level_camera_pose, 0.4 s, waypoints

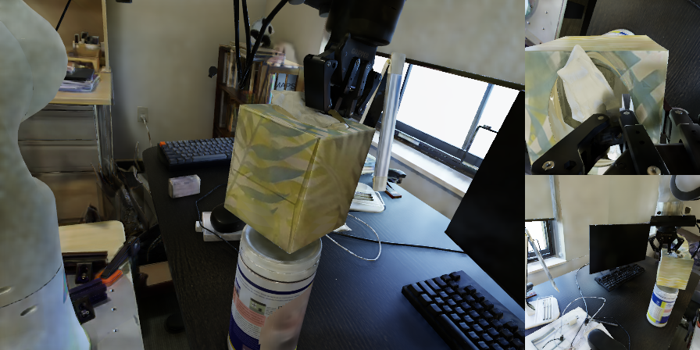R 95 126 398, -11 99 -9, 71 14 69, 25. Camera 467, 6 43 90, 99 -13 0
R524531349489599491571514569025

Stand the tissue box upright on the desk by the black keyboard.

R553533362494599490551511585025
